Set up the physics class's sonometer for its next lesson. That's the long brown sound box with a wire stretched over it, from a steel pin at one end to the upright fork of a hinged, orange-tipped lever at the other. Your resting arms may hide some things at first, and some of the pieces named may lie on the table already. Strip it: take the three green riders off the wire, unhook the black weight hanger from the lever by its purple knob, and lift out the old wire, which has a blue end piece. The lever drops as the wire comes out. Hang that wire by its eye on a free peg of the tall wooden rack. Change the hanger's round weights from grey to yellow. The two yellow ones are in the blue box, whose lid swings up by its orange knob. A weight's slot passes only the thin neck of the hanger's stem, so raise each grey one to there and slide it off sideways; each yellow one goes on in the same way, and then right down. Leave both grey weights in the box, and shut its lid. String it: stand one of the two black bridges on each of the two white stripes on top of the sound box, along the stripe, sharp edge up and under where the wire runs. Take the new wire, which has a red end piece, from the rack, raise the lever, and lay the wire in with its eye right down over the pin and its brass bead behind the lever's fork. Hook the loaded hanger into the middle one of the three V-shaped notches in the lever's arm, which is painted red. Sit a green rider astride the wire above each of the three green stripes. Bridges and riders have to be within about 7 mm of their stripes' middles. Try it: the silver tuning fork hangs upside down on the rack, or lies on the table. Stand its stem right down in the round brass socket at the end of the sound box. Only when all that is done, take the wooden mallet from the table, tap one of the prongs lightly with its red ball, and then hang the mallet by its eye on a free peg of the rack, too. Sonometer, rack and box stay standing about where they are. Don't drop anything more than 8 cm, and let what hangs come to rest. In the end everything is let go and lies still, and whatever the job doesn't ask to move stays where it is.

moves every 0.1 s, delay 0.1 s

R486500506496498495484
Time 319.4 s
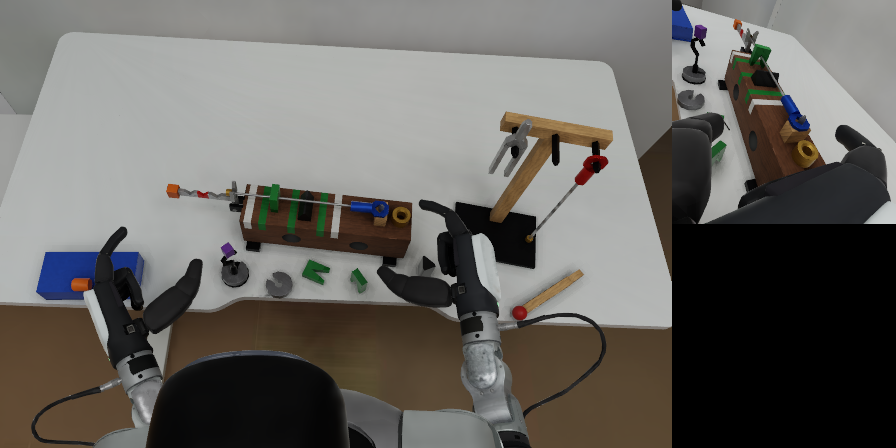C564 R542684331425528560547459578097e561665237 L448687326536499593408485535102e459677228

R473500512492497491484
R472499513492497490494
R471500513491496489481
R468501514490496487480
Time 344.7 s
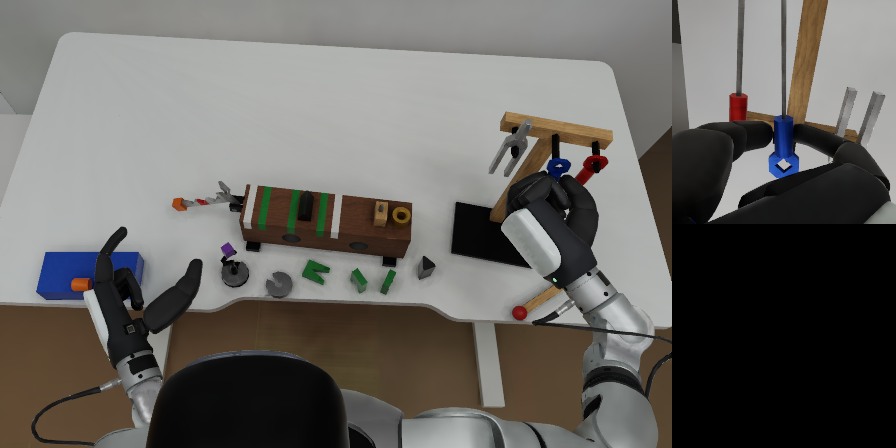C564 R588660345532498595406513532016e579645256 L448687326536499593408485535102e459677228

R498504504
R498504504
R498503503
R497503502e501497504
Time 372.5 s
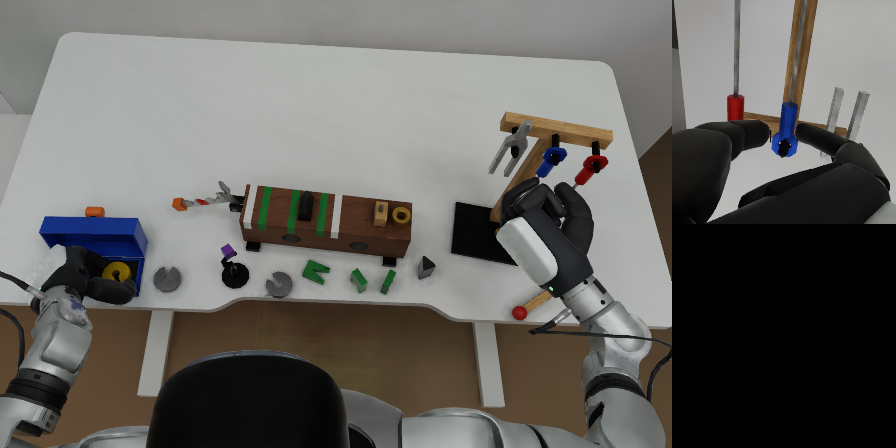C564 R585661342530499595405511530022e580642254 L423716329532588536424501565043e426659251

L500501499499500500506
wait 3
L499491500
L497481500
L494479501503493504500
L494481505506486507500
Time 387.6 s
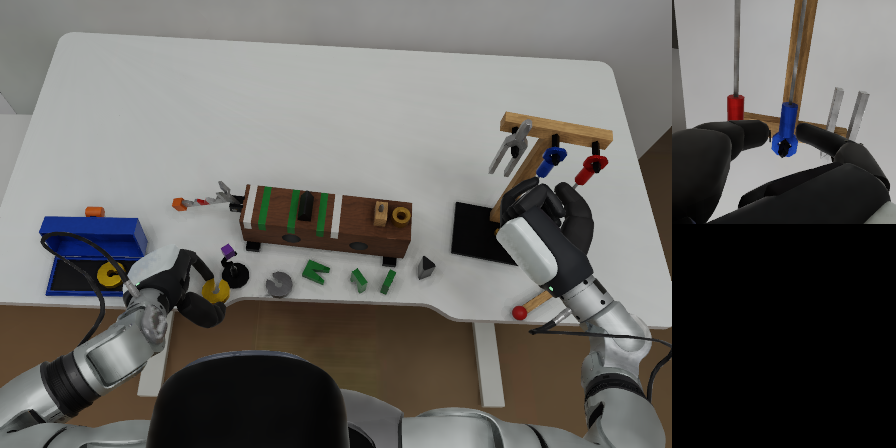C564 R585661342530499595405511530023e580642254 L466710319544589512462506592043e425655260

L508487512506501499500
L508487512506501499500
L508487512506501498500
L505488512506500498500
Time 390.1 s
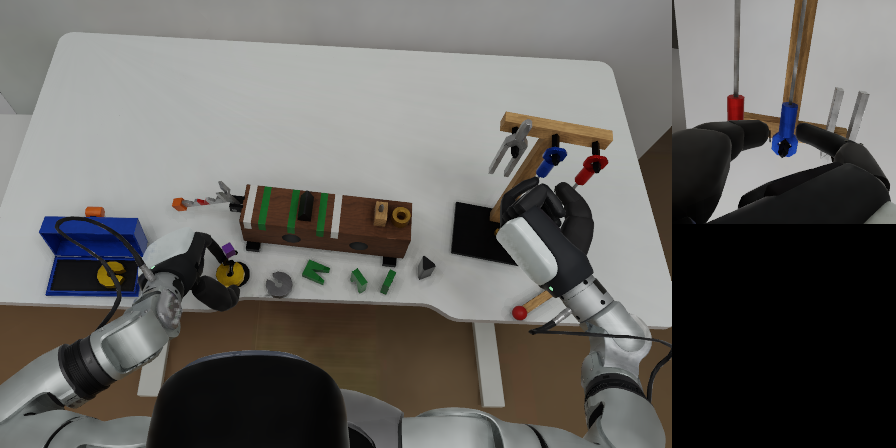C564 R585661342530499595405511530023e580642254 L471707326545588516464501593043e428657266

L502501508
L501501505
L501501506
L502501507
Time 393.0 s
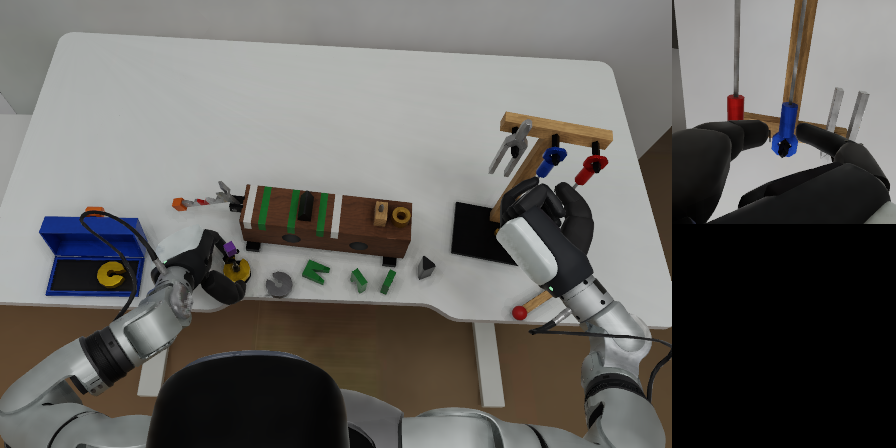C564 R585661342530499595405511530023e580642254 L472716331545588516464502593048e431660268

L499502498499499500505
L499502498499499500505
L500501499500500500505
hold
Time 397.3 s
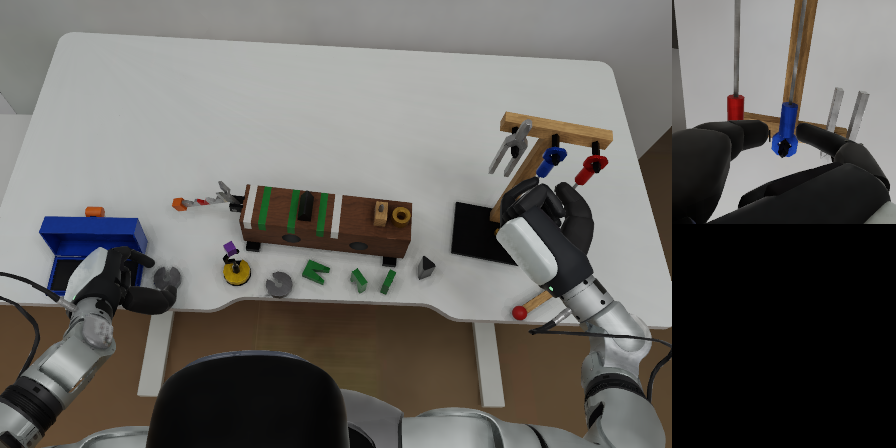C564 R585661342530499595405511530023e580642254 L443713326546580537436501577050e423653250

L503510502
L502508503
L502508502
L501507501500500501496
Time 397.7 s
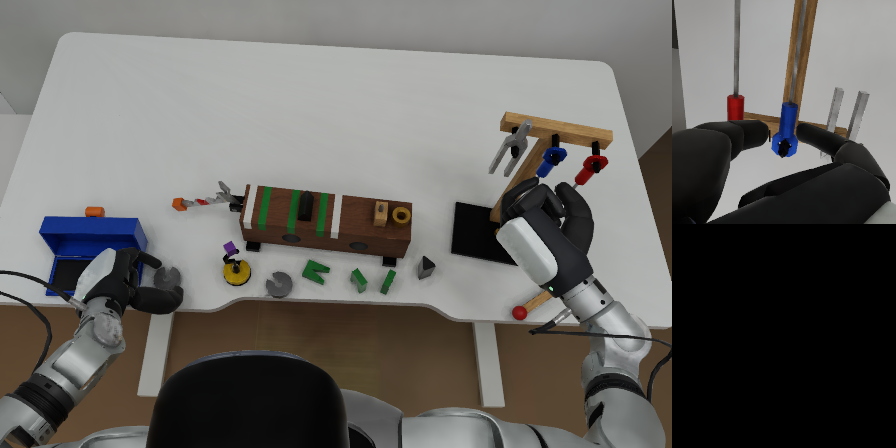C564 R585661342530499595405511530023e580642254 L445716327546581537436502577050e424655251

L501506501
L500504501
L501502501
hold
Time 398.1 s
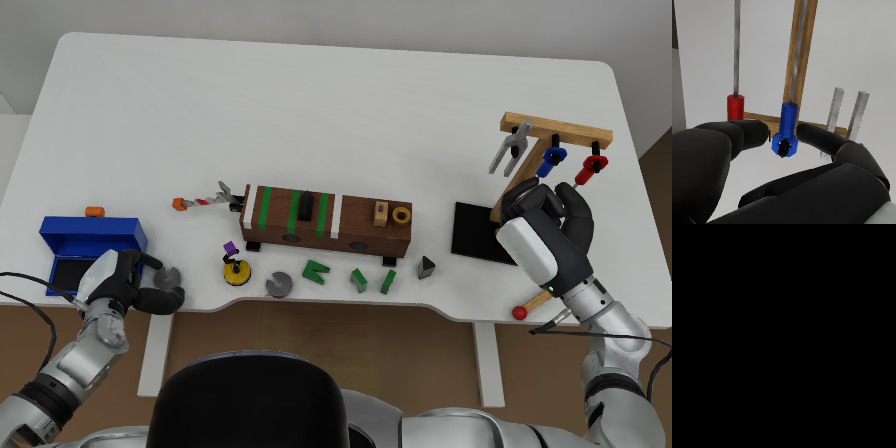C564 R585661342530499595405511530023e580642254 L444717327546581537436501576050e425656251

hold
hold
L501501500500501501485
L501501499499501500485
L501500500500500500495
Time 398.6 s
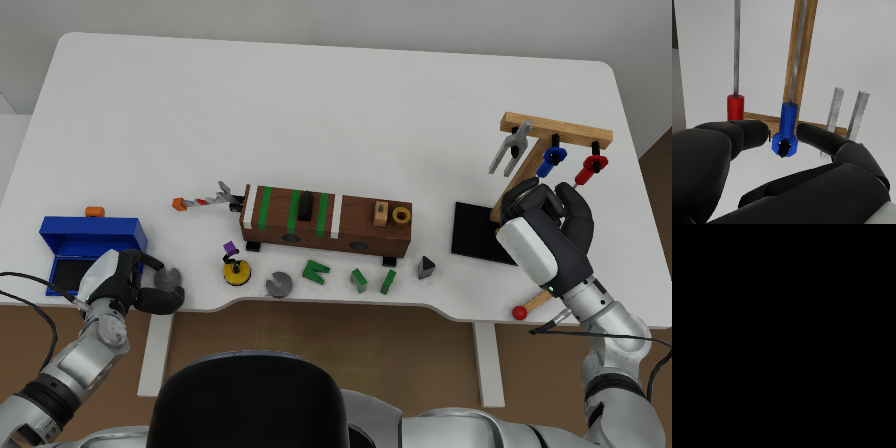C564 R585661342530499595405511530023e580642254 L445718327545581537436501577044e425657251

L500500500500500500495
L501500500500500500495
L500500499499500500505
hold
hold
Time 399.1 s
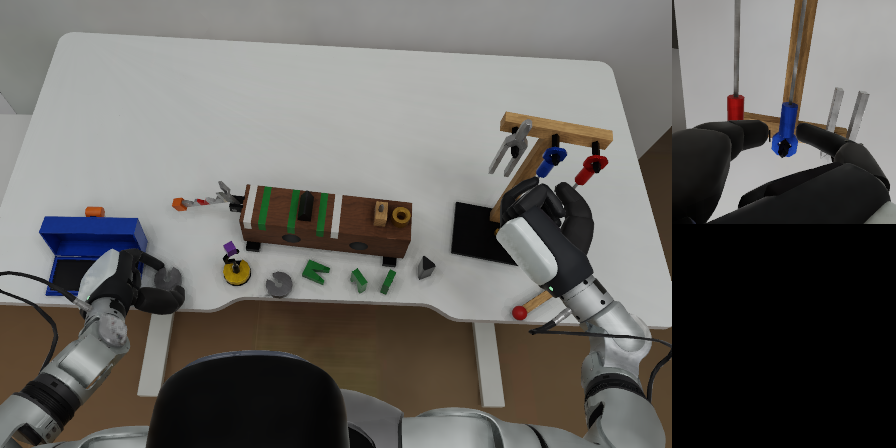C564 R585661342530499595405511530023e580642254 L445718327545581537436501577044e425657251

hold
hold
L498491500
L496482500
L482474503501498500500
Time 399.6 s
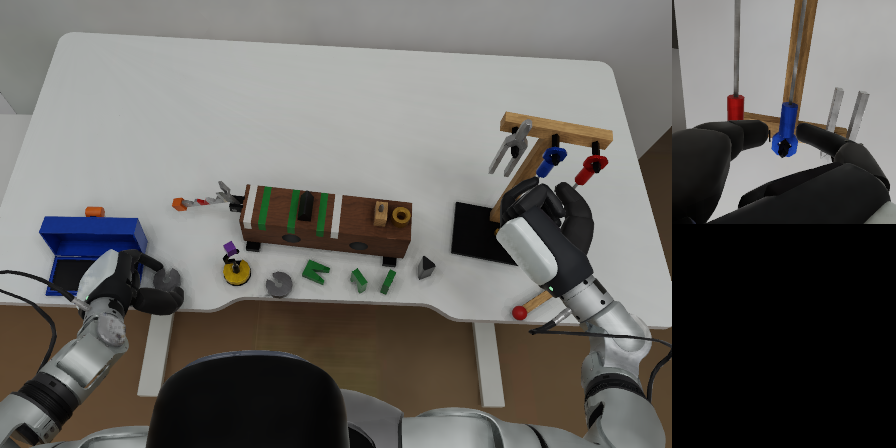C564 R585661342530499595405511530023e580642254 L444716326545582535436502577044e424654251

L470470505502496500500
L461476506502494499500
L462481508503494498500
L472488508503496499500
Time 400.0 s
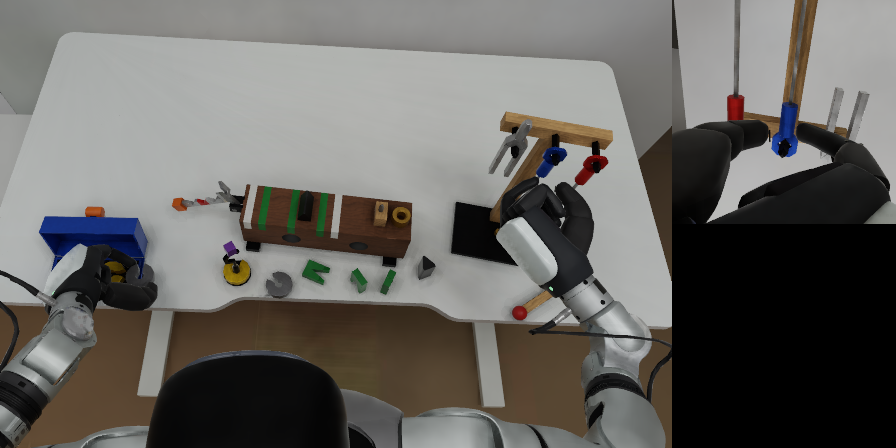C564 R585661342530499595405511530023e580642254 L432709326543582537432503573044e421648249

L470490508503496500500
L465493507502495500500
L468494506502495500500
L466496506502495501500
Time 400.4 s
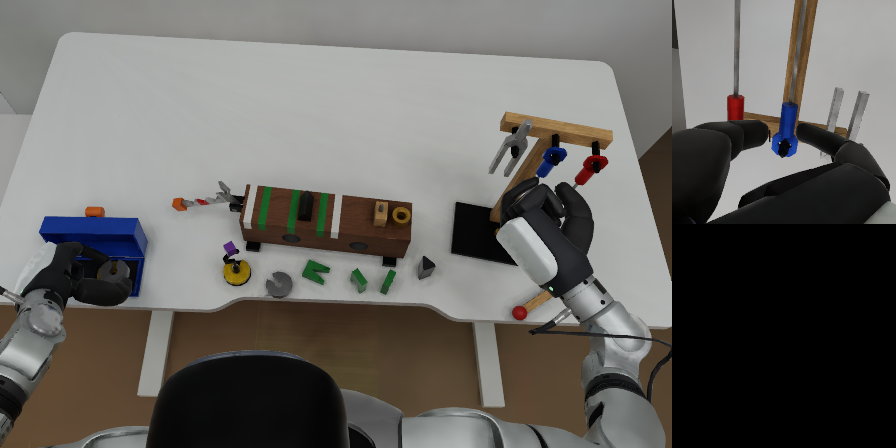C564 R585661342530499595405511530023e580642254 L423708327542582539429504570044e421646249

L463497506502496501500
L467497506502496502500
L471502505502496502500
L477506503502497501500
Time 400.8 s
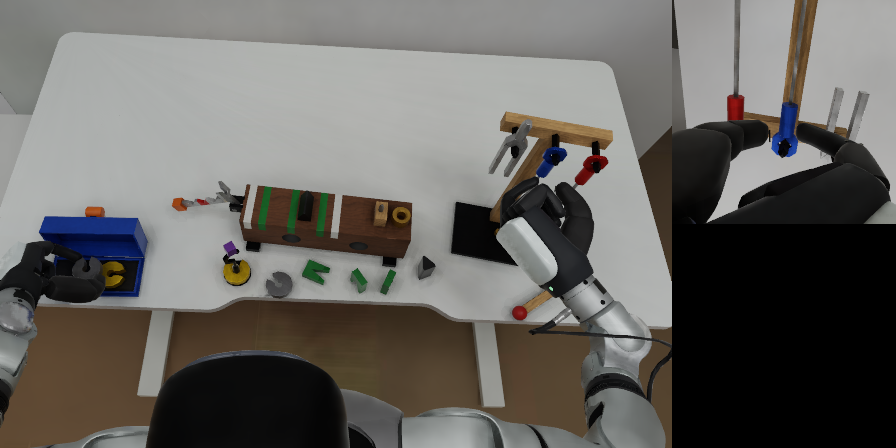C564 R585661342530499595405511530023e580642254 L414708328541582541426503567044e421646250

L477508502501497501500
L478506502501497502500
L481504502
L487503501
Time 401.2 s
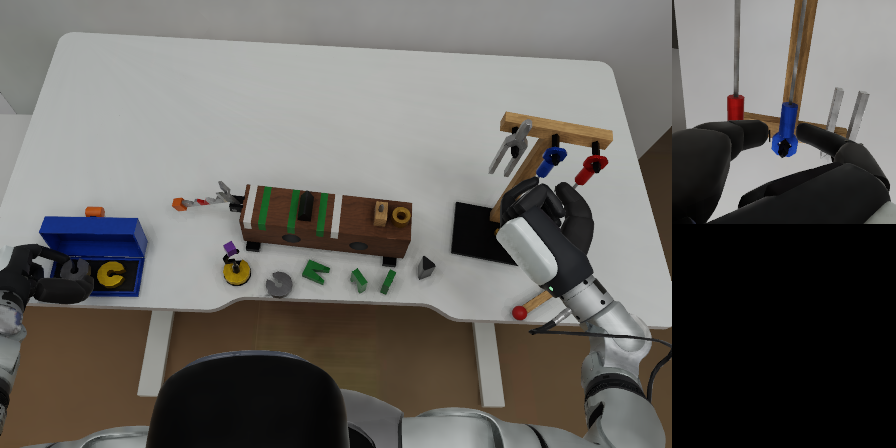C564 R585661342530499595405511530023e580642254 L408712328539581543424503565044e422650251

L490503501
L493504501
L493505501
L493505501
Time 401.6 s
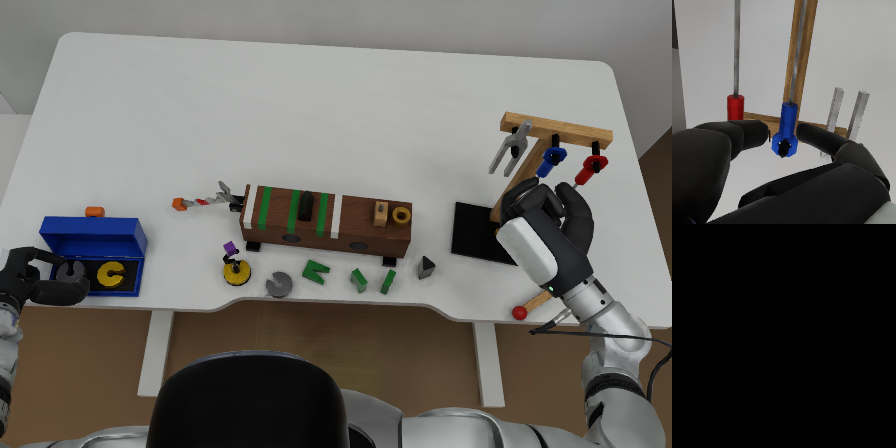C564 R585661342530499595405511530023e580642254 L406714328539582543424503565044e423652252

L494506501
L494503501
L495500501501499501518
L496498501501500501518
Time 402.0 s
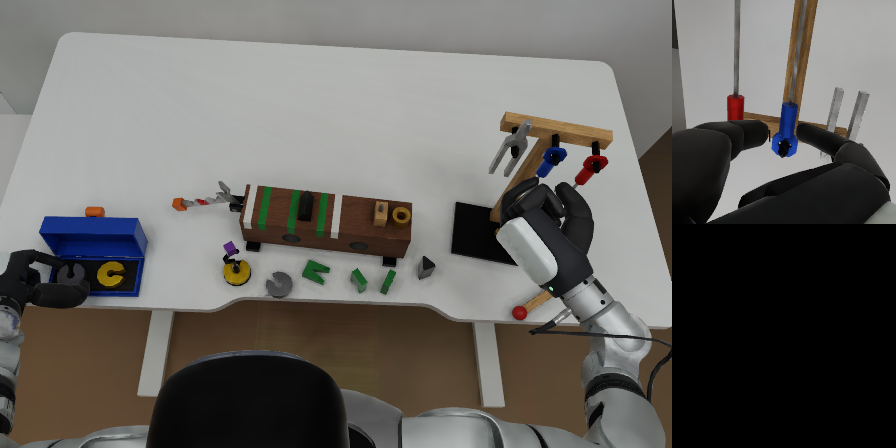C564 R585661342530499595405511530023e580642254 L405716328539582543424502565045e423653253

L497498502501500500509
L497498501501500500505
L497499501501499500505
L498499500500499501505
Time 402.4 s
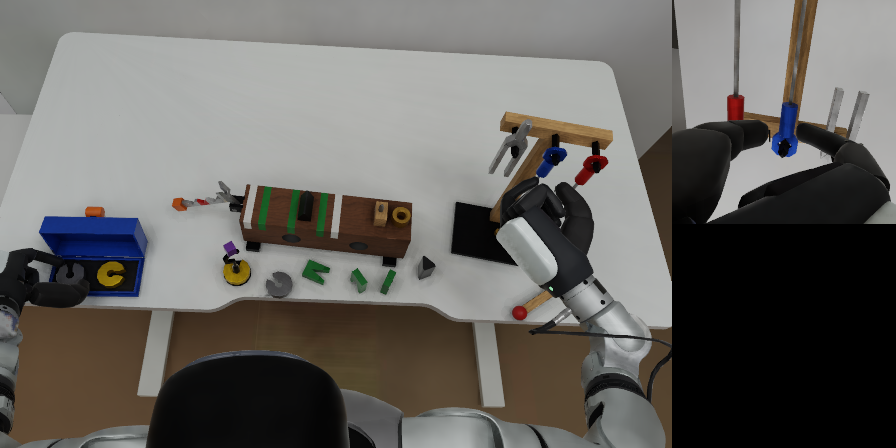C564 R585661342530499595405511530023e580642254 L405716328539581543424502565049e423653253

L498499500
hold
hold
hold
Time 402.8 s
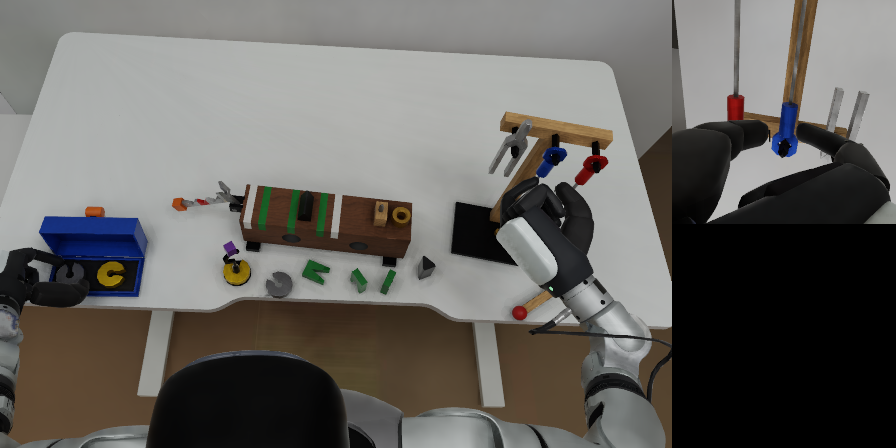C564 R585661342530499595405511530023e580642254 L405716328538582544424501564049e423652252

L497495497
L495489494
L496483494
L499480496
L513485498
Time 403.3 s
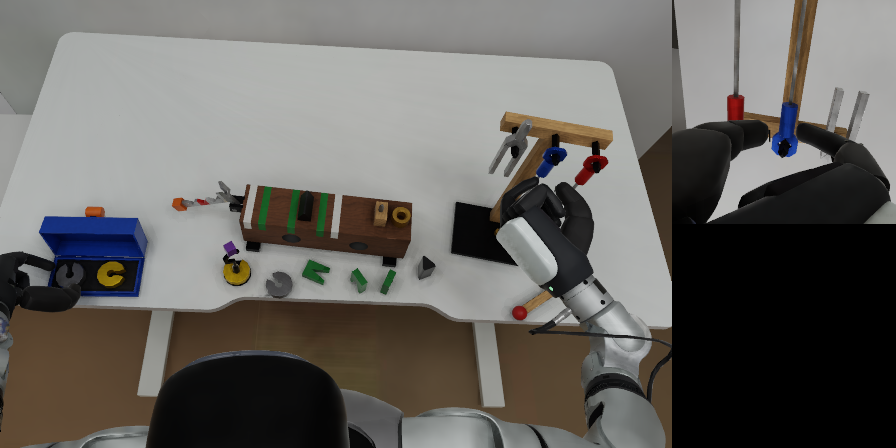C564 R585661342530499595405511530023e580642254 L403712325537583542423502564049e422649250

L525491500500500500500
L528493503
L524496503
L519498502500499501500
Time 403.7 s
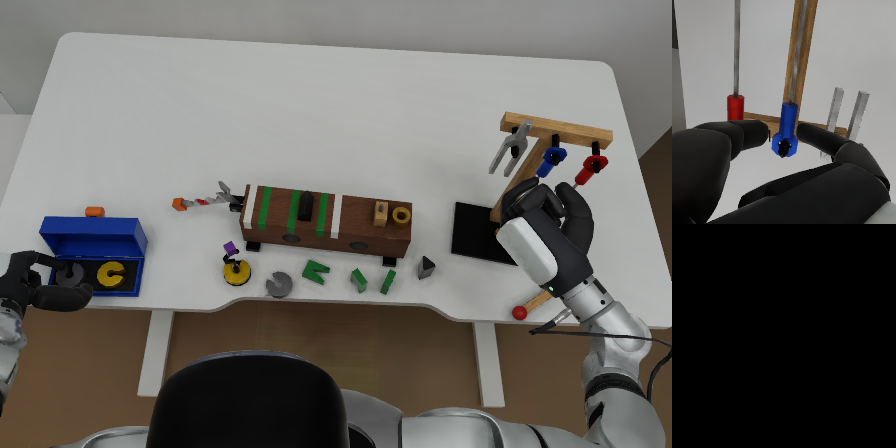C564 R585661342530499595405511530023e580642254 L411710325537583542423502564049e421646248

L515499502
L512498502
L510498502
L510498502500500501500
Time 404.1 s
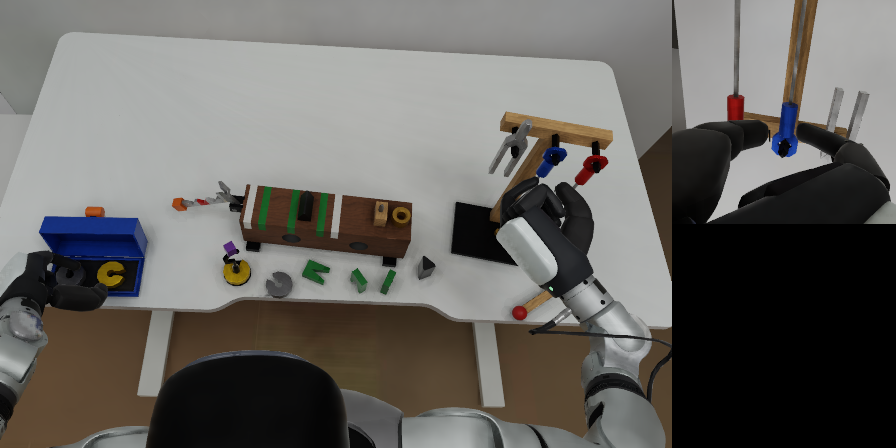C564 R585661342530499595405511530023e580642254 L415710325536584541423502564049e421646248

L509499502
L510499502
L510500501
L507500501
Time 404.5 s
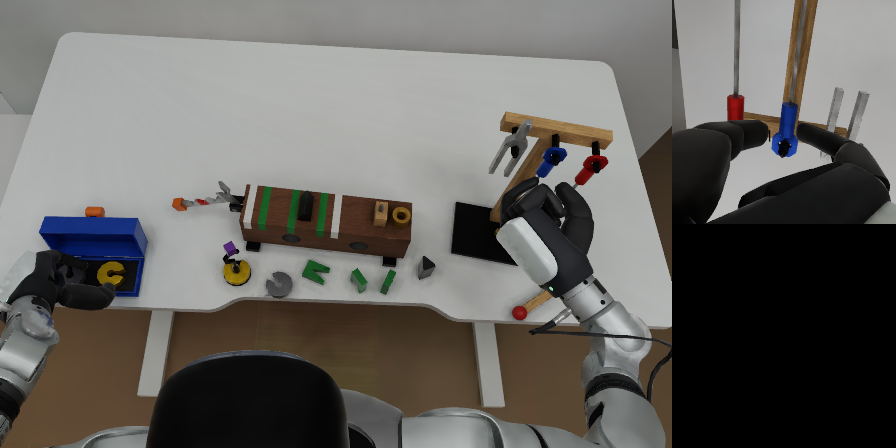C564 R585661342530499595405511530023e580642254 L418710325535584541423501563050e421646248

L504499502
L502499502
L502499502
L502499502
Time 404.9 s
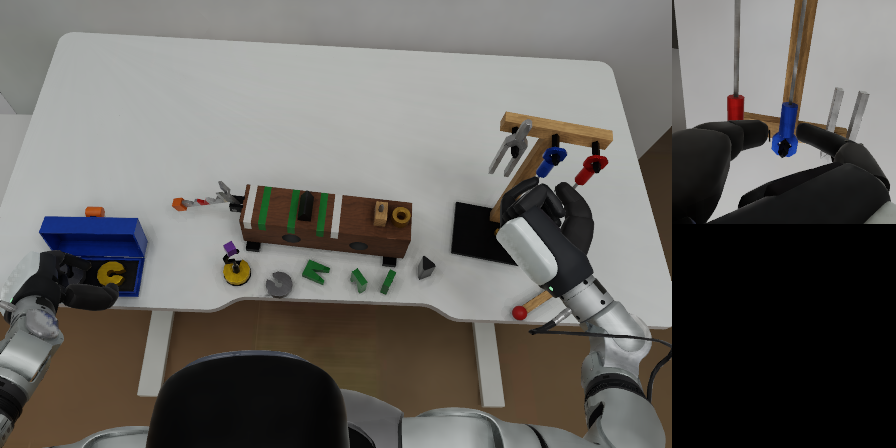C564 R585661342530499595405511530023e580642254 L419711325535584541423502563050e421646248

L502499502
L501499502
L500499501
hold
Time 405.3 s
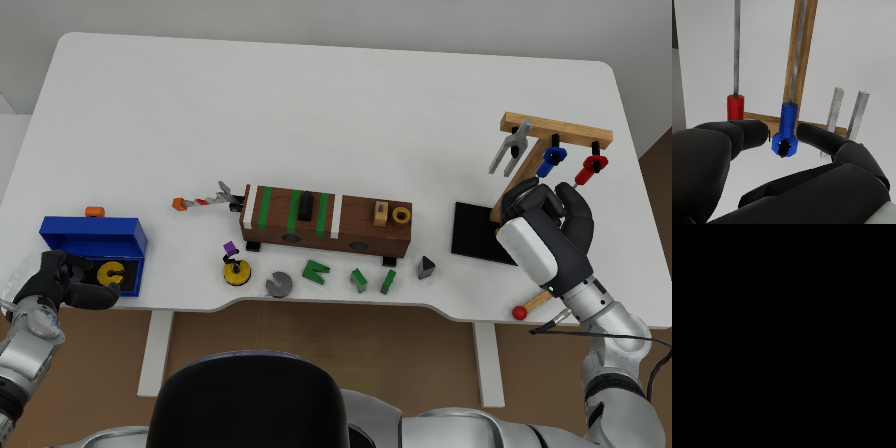C564 R585661342530499595405511530023e580642254 L419711325536584541423502563050e421646248

hold
hold
hold
hold
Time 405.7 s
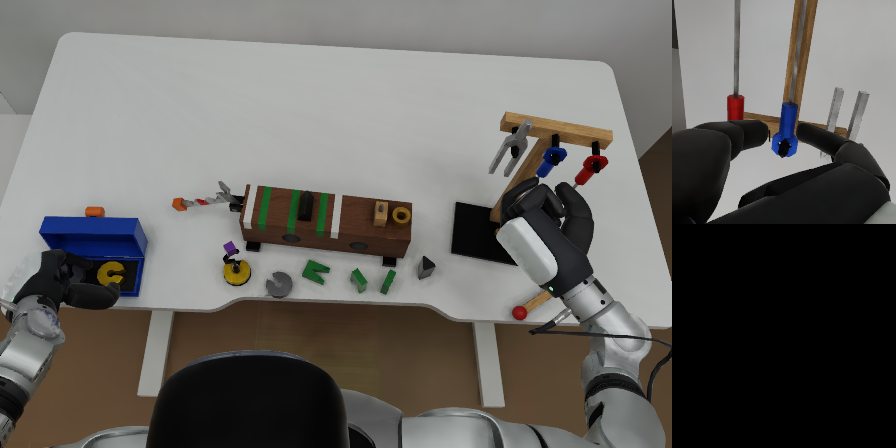C564 R585661342530499595405511530023e580642254 L419710325535584541423501564050e421647249

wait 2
L502504503
L504508505
L505512504
L503513501
L502511501
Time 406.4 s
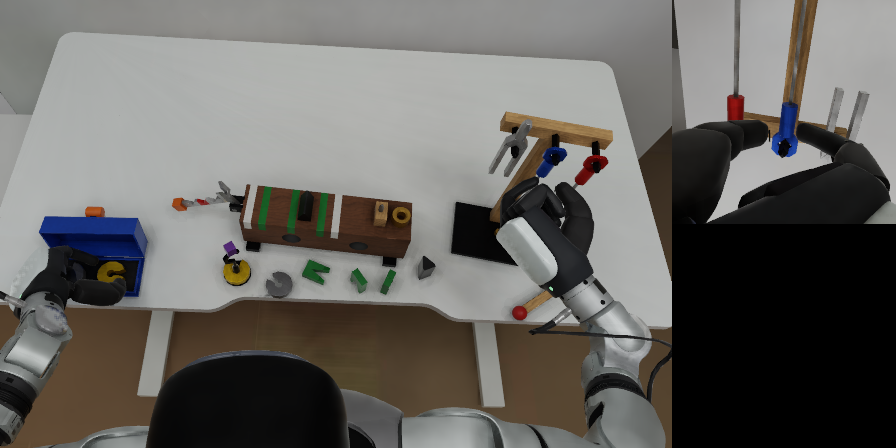C564 R585661342530499595405511530023e580642254 L421713328536583542423501564050e422650250

L501510502
L501509502
L501509500499501501496
L501509499
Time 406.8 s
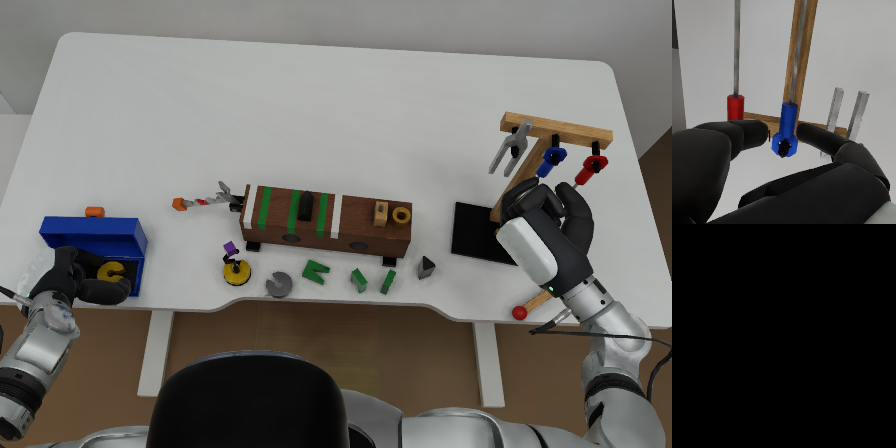C564 R585661342530499595405511530023e580642254 L421715328535584542423501564050e423652251

L501506500
L502503500
L502502499
L503502499
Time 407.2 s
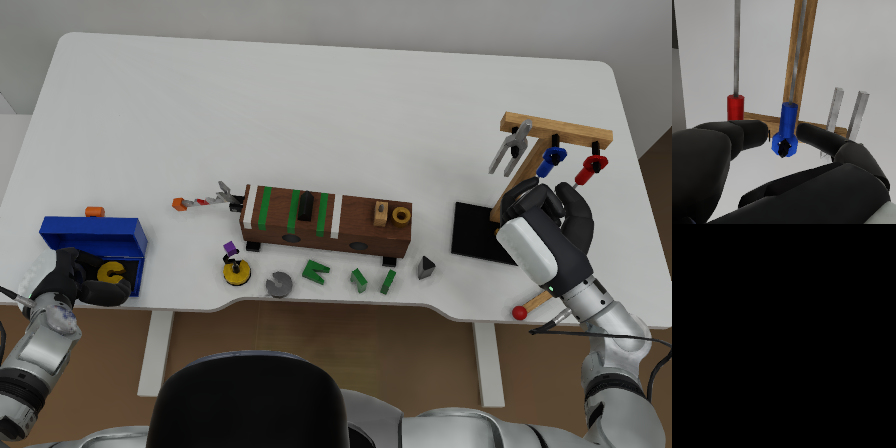C564 R585661342530499595405511530023e580642254 L421716329535584541423500564050e423653251

L503501499
L503502499499500499485
L503501499499500499485
L501501499499500500494
L501501499500500500494
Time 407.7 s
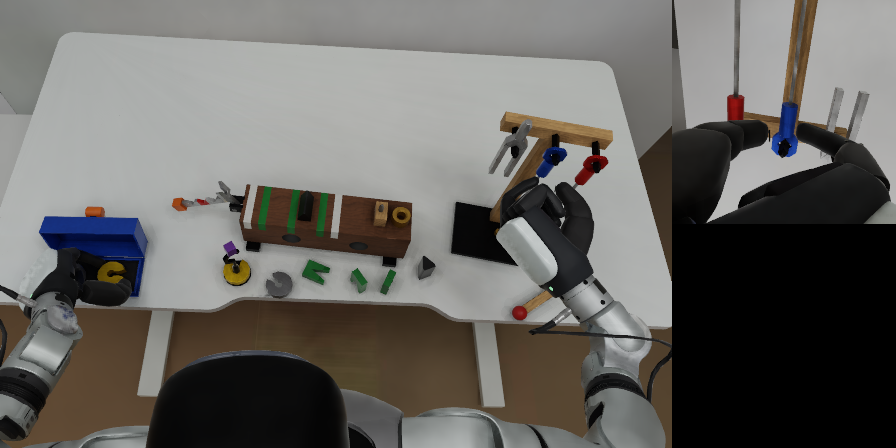C564 R585661342530499595405511530023e580642254 L422716329535584541423500564045e423653251

L500501499500500500495
L500501500500500499505
hold
hold
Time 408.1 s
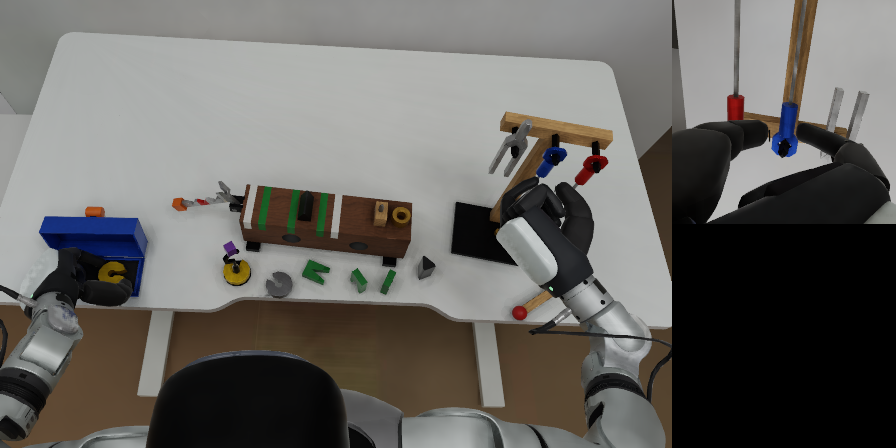C564 R585661342530499595405511530023e580642254 L422716329535584541424500565045e423653251

hold
hold
L502491499
L504482500
L521471502501501500500
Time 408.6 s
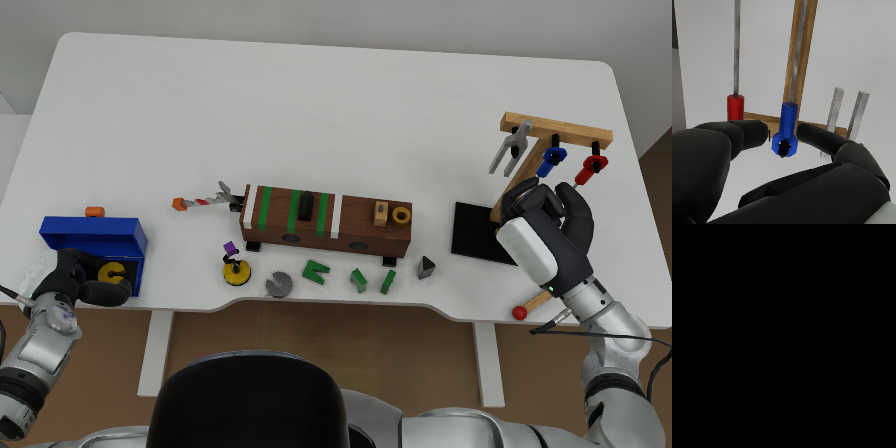C564 R585661342530499595405511530023e580642254 L422716328536584540424502564045e423652252

L536463505503503500500
L544468504502503500500
L540473504502503501500
L534478504502502502500
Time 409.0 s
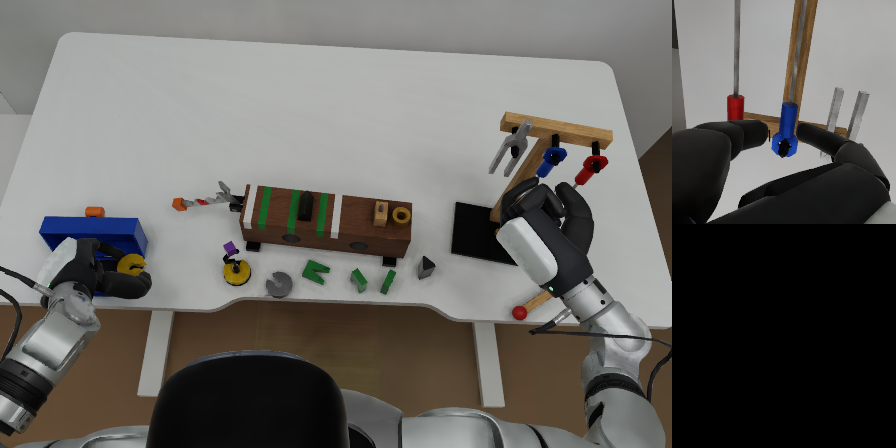C564 R585661342530499595405511530023e580642254 L436705329538584539426503567045e422650253

L534489502501506502500
L536496503501509502500
L526500503501508502500
L526502504502509502500
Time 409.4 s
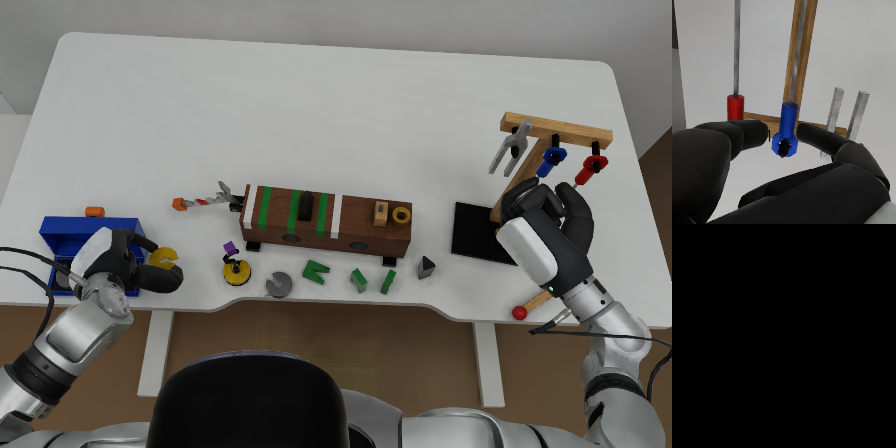C564 R585661342530499595405511530023e580642254 L449704329542584535432504573045e424654258

L524504505502508502500
L528503506503509502500
L518502504502506502500
L513501504502505502500
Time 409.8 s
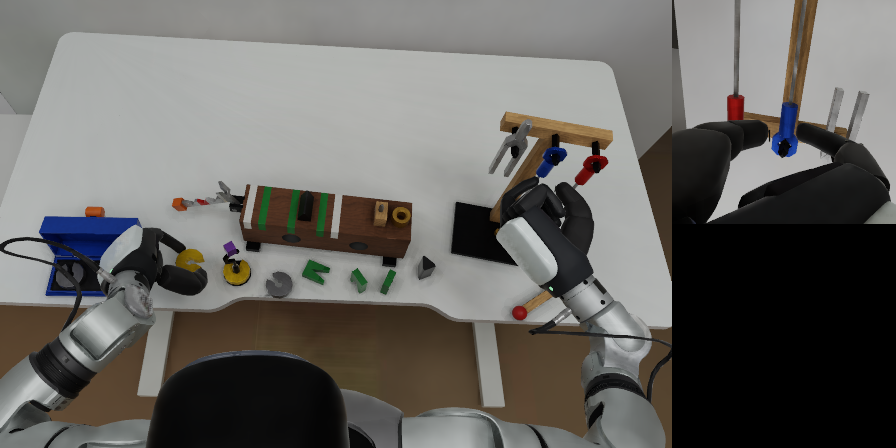C564 R585661342530499595405511530023e580642254 L457706330544584531439503579045e426656262

L513499506503504501500
L515499506503505501500
L512498506503504501500
L509497506503503501500
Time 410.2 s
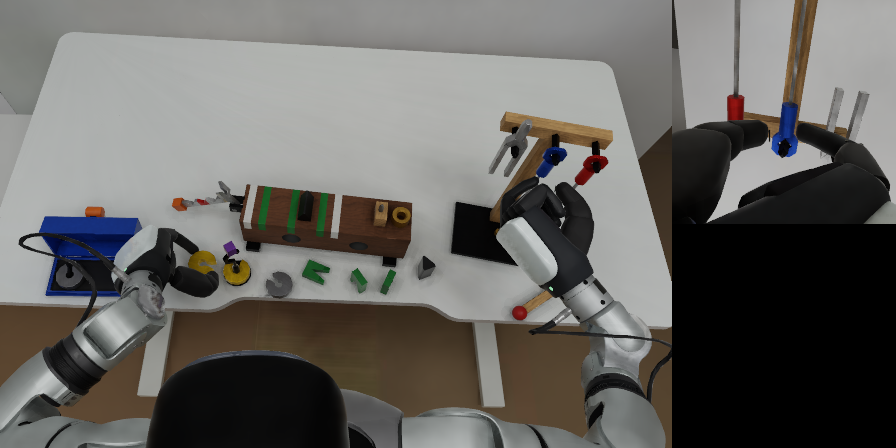C564 R585661342530499595405511530023e580642254 L461707330545585529443503582045e428658263

L510498505503503501500
L510498505503503501500
L509497506503503501500
L507496506503503501500
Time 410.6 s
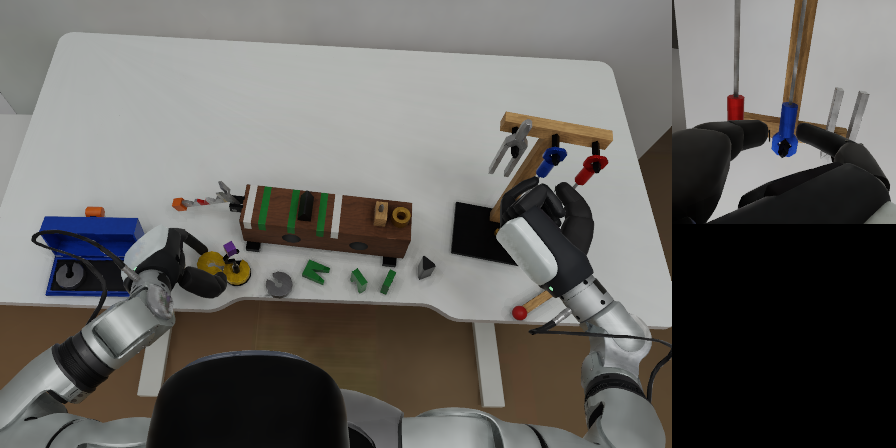C564 R585661342530499595405511530023e580642254 L464708331546585527445503583045e428659265

L505496506503502501500
L504496505503501500500
L503494505503501500500
L502494506503501500500
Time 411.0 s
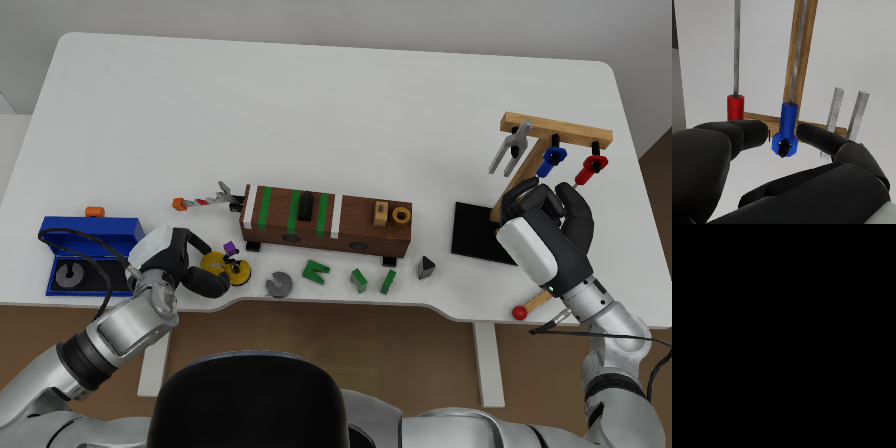C564 R585661342530499595405511530023e580642254 L465709331546585527446503584045e429659265

L502494505503501500500
L502494506503501500500
L502495504
L501496503
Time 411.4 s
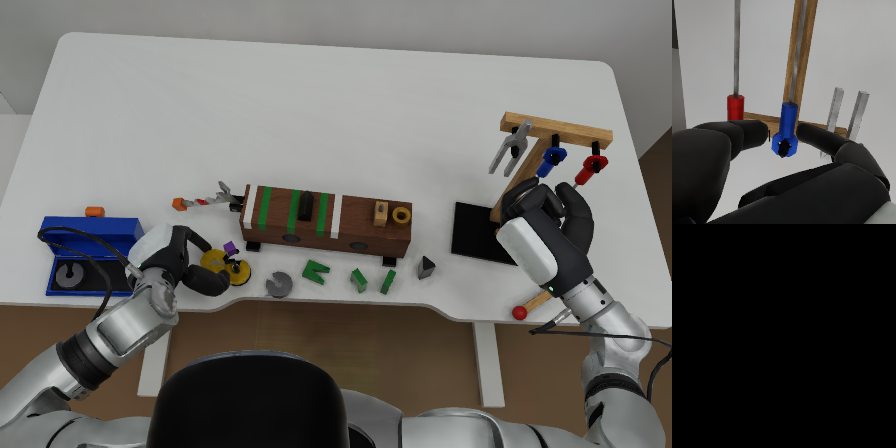C564 R585661342530499595405511530023e580642254 L465708332546584528446501584045e429659265

L501498501
hold
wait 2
L503499500
L505499499
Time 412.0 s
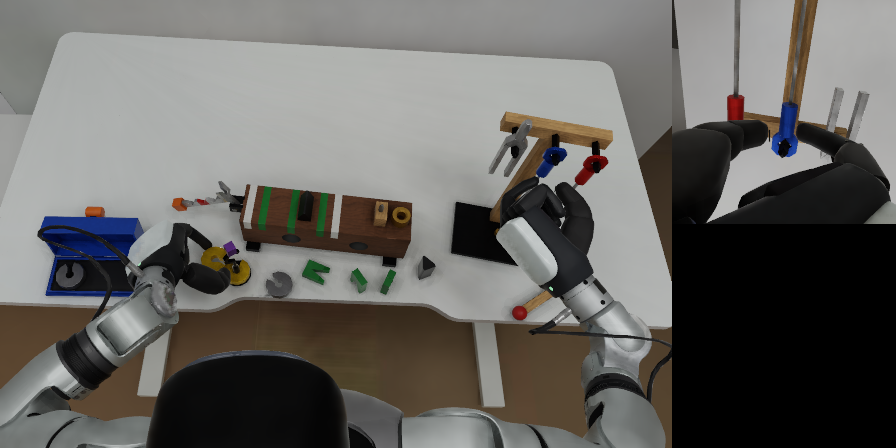C564 R585661342530499595405511530023e580642254 L466707332546584528447501585045e429659266

L508500498
L510500498
L510500498
L508500498
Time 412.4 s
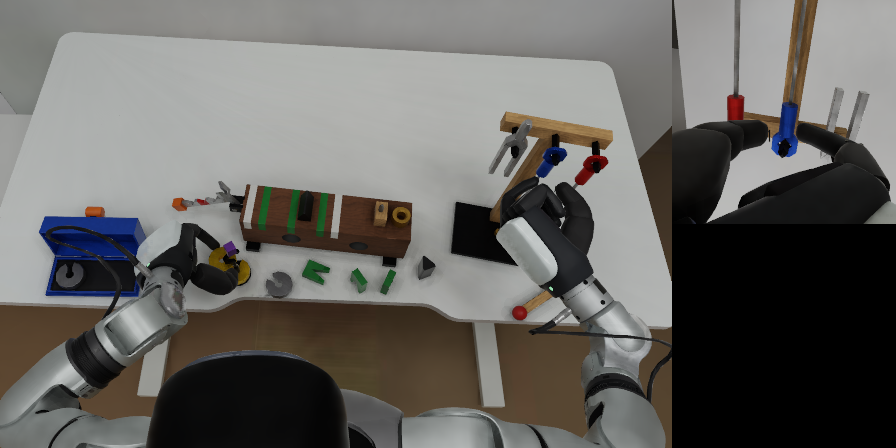C564 R585661342530499595405511530024e580642254 L469707332546584528447501585045e431661267

L508501497
L507501497
L506501498
L506500498
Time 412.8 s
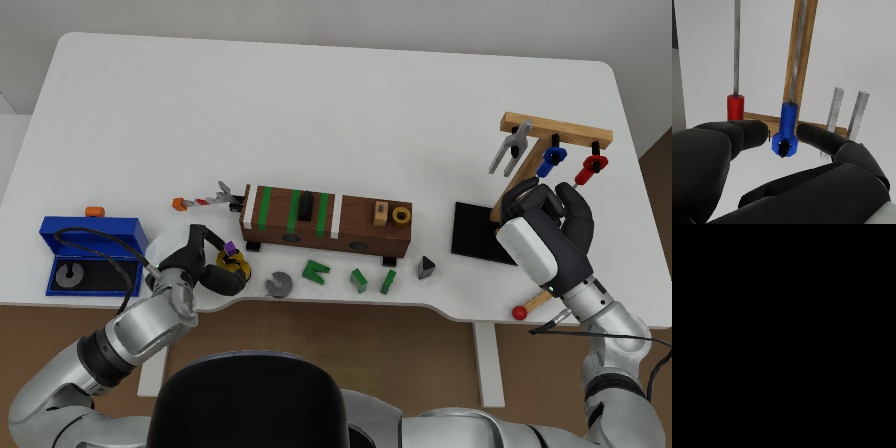C564 R585661342530499595405511530024e580642254 L472707331546584529447500585045e433663268

L507501497
L507501497e501498504
L503501498e498496503
L500502497
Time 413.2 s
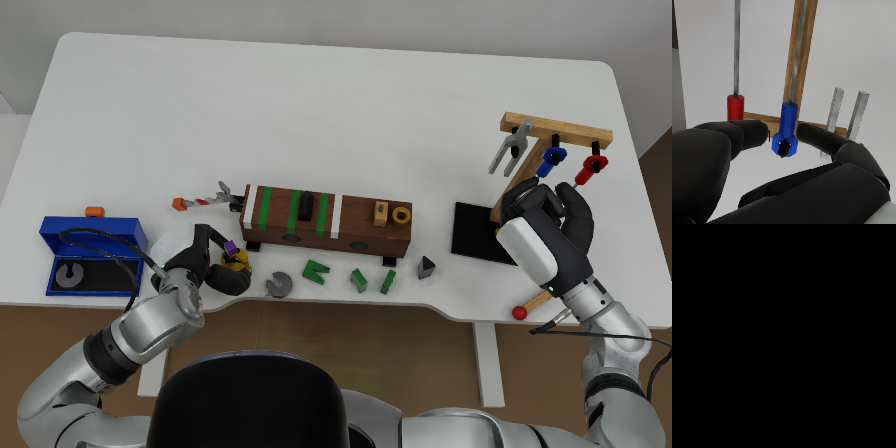C564 R585661342530499595405511530024e580642254 L473706332545584529447499585045e434663269

L503503497
L502503497
L502502498
L501502498
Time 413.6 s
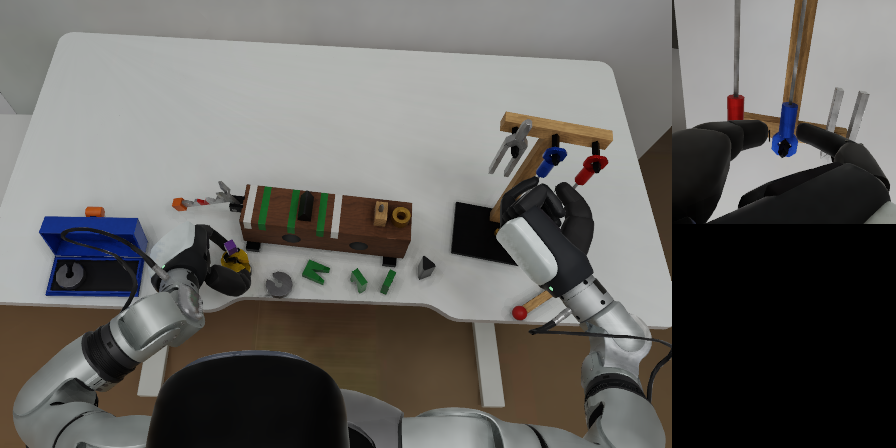C564 R585661342530499595405511530024e580642254 L474707331546584529447500585045e434663270

L500502498
hold
hold
L500504500
L499507501
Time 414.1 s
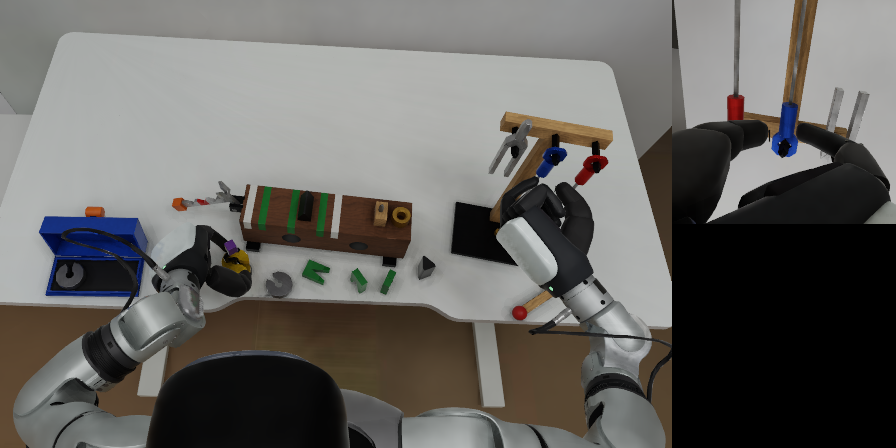C564 R585661342530499595405511530024e580642254 L474707331546584528447501585045e434663270

L499508502
L499508502
L499508502
L499508501
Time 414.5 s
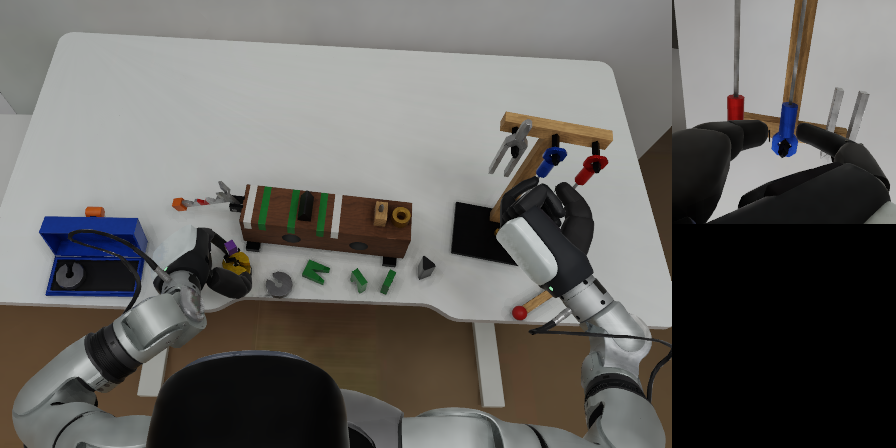C564 R585661342530499595405511530024e580642254 L474710331546584528447501585045e434663269

L499509501
L499509501
L499506501
L500502501500500499518
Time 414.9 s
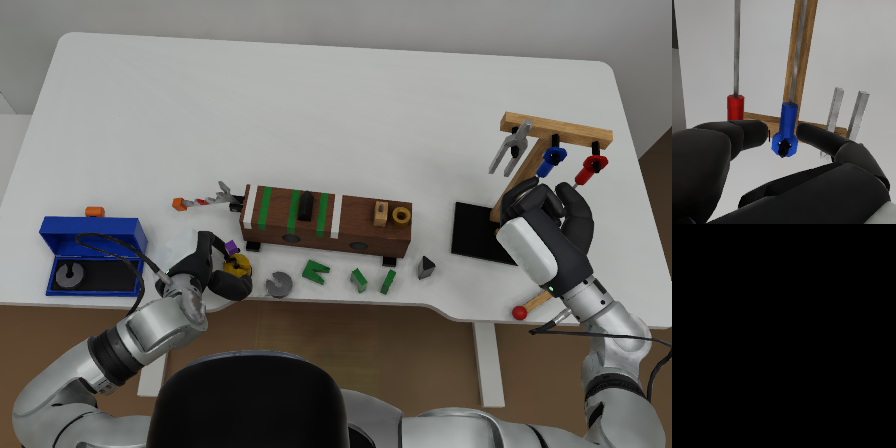C564 R585661342530499595405511530024e580642254 L473713331546584528447501585045e434663269

L500500501500500499518
L499500501501500500507
L499500501501500500505
L499500501501500500505
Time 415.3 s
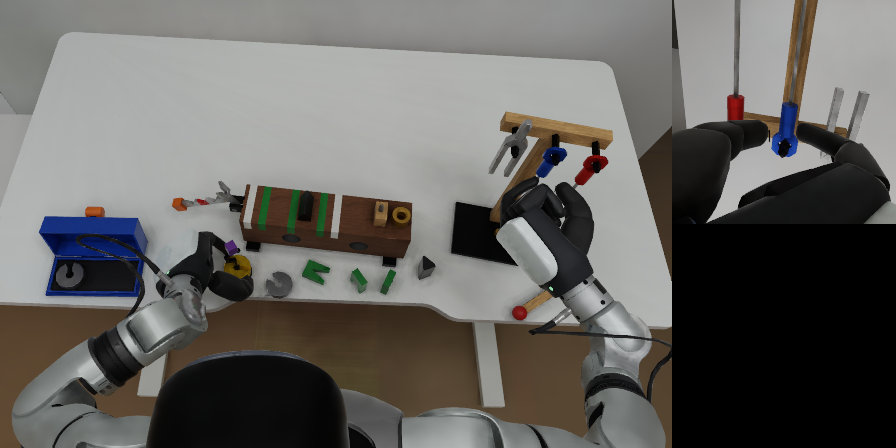C564 R585661342530499595405511530024e580642254 L474713331547584528447501585049e434663269

L499500501500500500505
hold
hold
hold
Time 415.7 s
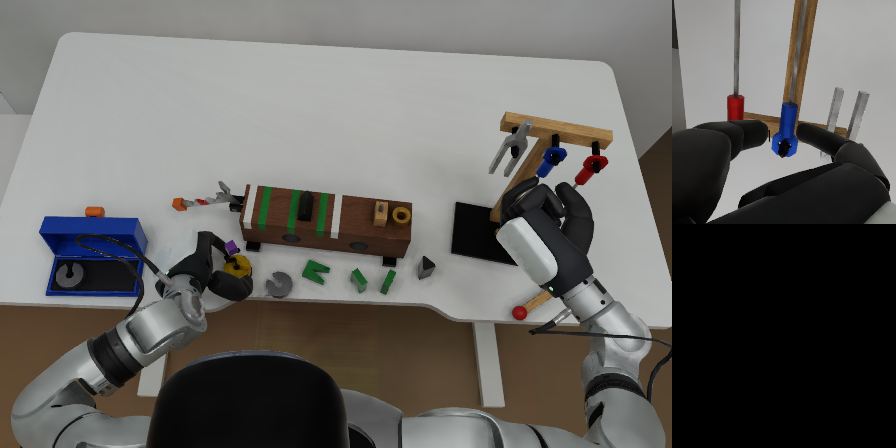C564 R585661342530499595405511530024e580642254 L474713331547584528447501585049e433663268

hold
L497494498
L494489496
L493481495
L495478494
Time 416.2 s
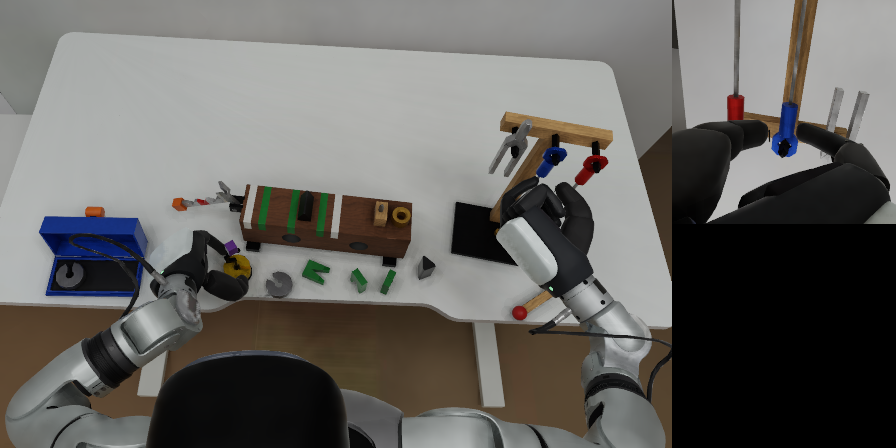C564 R585661342530499595405511530024e580642254 L471710331546584529447500584049e432661268

L501476497499506501508
L507475501499511503508
L511475504499515505506
L515481501497516505505
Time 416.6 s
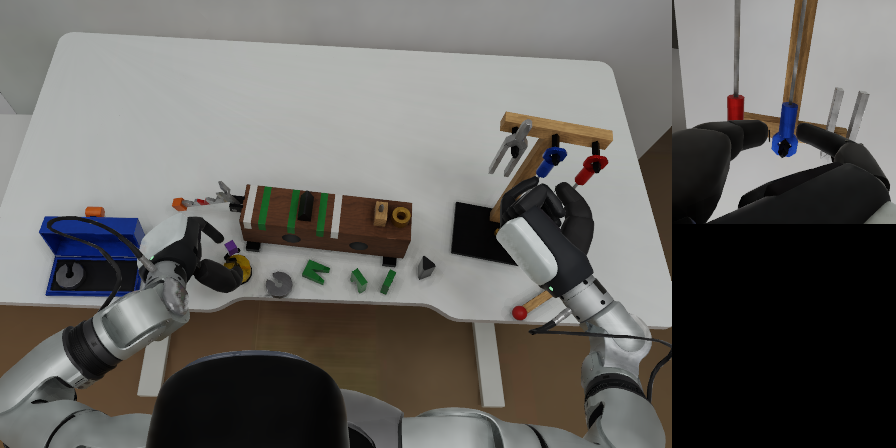C564 R585661342530499595405511530024e580642254 L471701332546585526454498589053e430656271

L516483503497516505505
L515485505497516505500
L520488513497515506500
L527492518497515506500
